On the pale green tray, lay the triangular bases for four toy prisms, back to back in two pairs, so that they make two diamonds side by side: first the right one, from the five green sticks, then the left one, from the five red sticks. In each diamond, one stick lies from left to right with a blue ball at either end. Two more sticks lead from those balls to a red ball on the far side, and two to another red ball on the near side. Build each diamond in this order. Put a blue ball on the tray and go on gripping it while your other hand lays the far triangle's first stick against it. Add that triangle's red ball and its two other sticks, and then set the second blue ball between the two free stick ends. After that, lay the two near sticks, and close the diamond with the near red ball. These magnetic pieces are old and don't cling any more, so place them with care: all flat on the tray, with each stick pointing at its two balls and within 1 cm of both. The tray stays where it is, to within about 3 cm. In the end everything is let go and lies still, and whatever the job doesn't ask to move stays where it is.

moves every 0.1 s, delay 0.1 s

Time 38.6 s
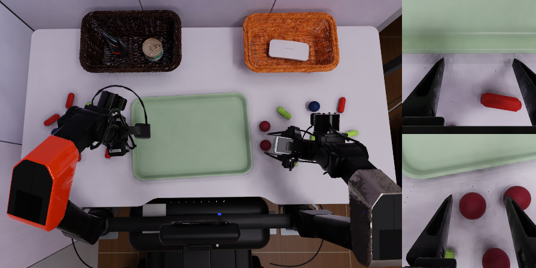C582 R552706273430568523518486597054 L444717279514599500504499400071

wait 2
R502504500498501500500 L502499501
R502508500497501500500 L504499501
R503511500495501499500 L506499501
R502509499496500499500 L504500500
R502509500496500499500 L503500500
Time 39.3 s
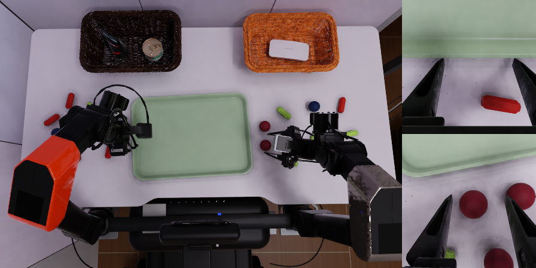C582 R553708273431569521518489598054 L445717279514599500504500400071

R502510500495500500500 L503500500
R502512500495501500500 L504500500
R501512500495501500500 L505500500
R501510500496500500500 L504500500
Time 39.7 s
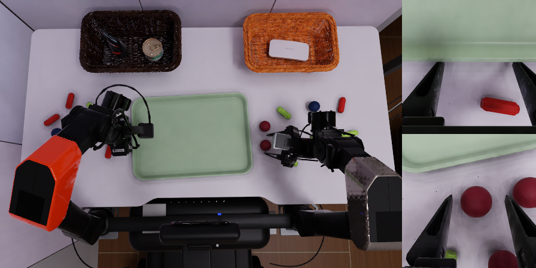C582 R553712273431570517519495598054 L446717279514599500504500400071

R501510499495500500500 L506501500
R501509499496500500500 L508501500
R501506500 L510501501
R501503500 L510500501
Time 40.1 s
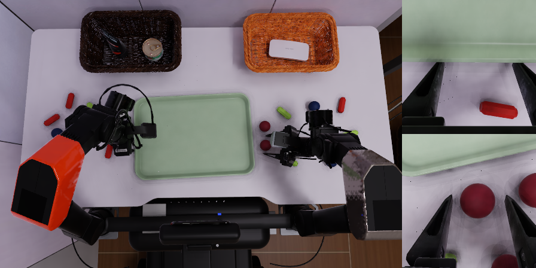C582 R553715273431571513519500598054 L449717279514599500504500400071

L509500501
L507500500
L504501500
L502500500
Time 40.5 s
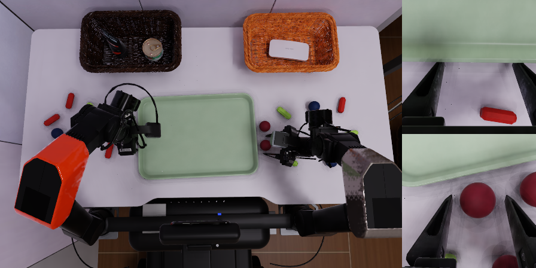C582 R553715273431571513519500598054 L451717280514599500504500400071

hold
hold
R500500500500500499460 L500493500502499499483
R500500500500500499460 L498485501505499498483
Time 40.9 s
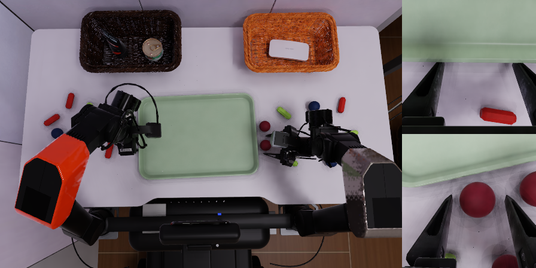C582 R553715273431571513519500598048 L451717280514599500504500400068

R500500500500500500460 L496473501509498496490
R500500500500500500466 L495464501512498495500
R499492500503500500466 L505467501510498494500
R499484500507500500466 L515473502507498493500
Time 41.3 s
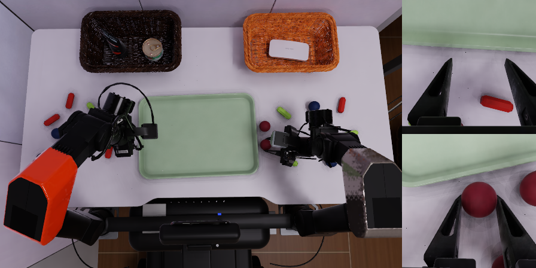C582 R554715273431572513519500598034 L451708280518598511506510401055

R500472501513500500490 L537483503503500491500
R500464500517500499490 L553489503501502489500
R500467490516500499490 L568493504500503488500
R500473481514500498490 L575496505499503487500
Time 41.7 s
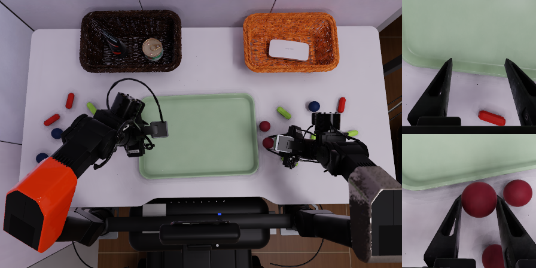C582 R554706273432569524519485597034 L466701281531594515509513401055

R501487468509500497490 L580498504499504486500
R502496460507500497490 L579500504498503487500
R502507466501500498490 L579503504498503487500
R502512478497500498490 L579505505499503487500
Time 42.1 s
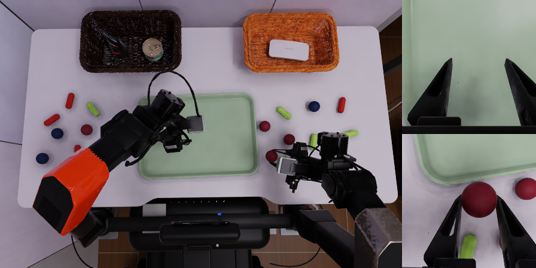C582 R554702262434568531519475595034 L496698283549586513509510401055

R501513490494500499490 L579508505498503487500
R500512497493500500490 L579510504498503487500
R500508499495500500490 L579513504498503487500
R500504500 L578516504498503488500
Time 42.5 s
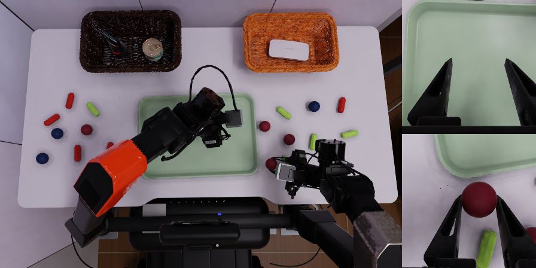C582 R555707258435571527519481596034 L527698286566575511508507401055

L568517504498502490500
L559517503499502491500
L539520502499502495500
L525522501498501498500
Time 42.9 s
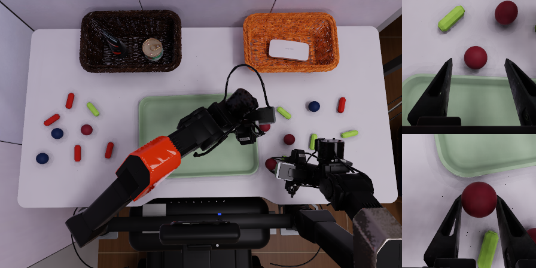C582 R555707258435571526519482597034 L552701287577564508507505400055

L511520502
L504516501498500501500
L500509500
L500503501
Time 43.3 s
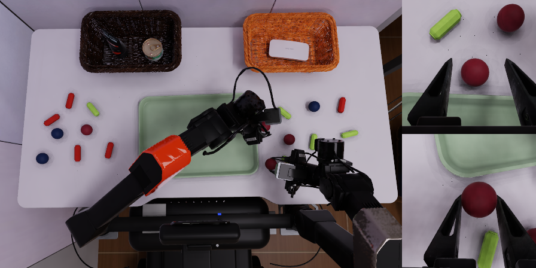C582 R555707258435571526519482597034 L556707287576564506506502400055

hold
hold
hold
hold
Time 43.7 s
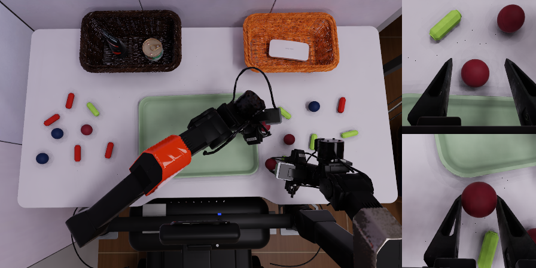C582 R555707258435571526519482597034 L556707288577564506506502400055

R500505500497500500490 L498507502500500501500
R500510500494500501490 L497512504500499502500
R500516500491500501490 L497520504499499503500
R500519499489500501490 L497524505499499504500
R500516499490500501490 L497520505499499503500
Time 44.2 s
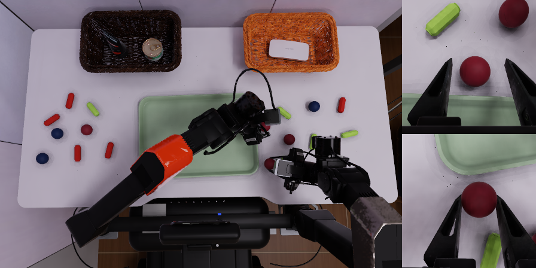C582 R555711258435573520518490598034 L556711288575565505506501400055

R500513499491500501490 L498514505
R500508500494501500490 L498506504
R500505500496501500490 L499502503
L498500502
